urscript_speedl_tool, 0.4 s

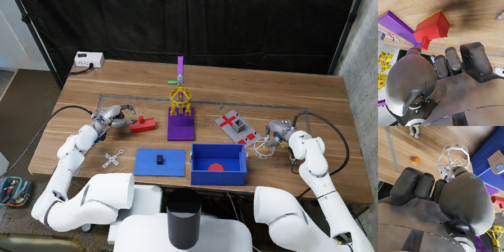R 331 1132 754, -33 94 10, -22 2 -98, 18, tips 13 -146 236, 16 -175 240, 17 -136 140, 37 -141 133, 51 -143 120. L -235 1192 919, 74 64 20, -24 -4 97, 33, tips -38 142 238, -36 183 239, -8 145 143, 13 145 141, 30 153 122. Camera 1292, 1 81 59, 100 -1 0

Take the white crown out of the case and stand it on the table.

speedl(in_tool([0.058, 0.017, 0.072, 0.02, 0.01, 0.05]), a=5) # right
rq_move(255) # right
set_thumb([0.000, 0.000, 0.000]) # right
set_index([0.000, 0.000, 0.000]) # right
set_middle([0.000, 0.000, 0.000]) # right
set_ring([0.000, 0.000, 0.000]) # right
set_little([0.000, 0.000, 0.000]) # right
speedl(in_tool([0.000, 0.000, 0.000, 0.00, 0.00, 0.00]), a=5) # left
rq_move(161) # left
set_thumb([0.000, 0.000, 0.000]) # left
set_index([0.000, 0.000, 0.000]) # left
set_middle([0.000, 0.000, 0.000]) # left
set_ring([0.000, 0.000, 0.000]) # left
set_little([0.000, 0.000, 0.000]) # left
